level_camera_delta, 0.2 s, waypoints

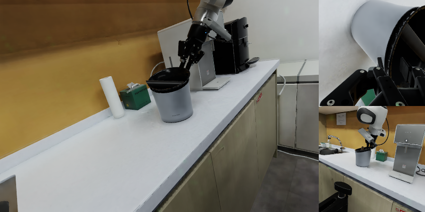R 82 103 675, -57 82 -9, -67 -52 -54, 33. Camera 291, -9 34 94, 97 25 0

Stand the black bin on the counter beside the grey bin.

R497500501500500500491
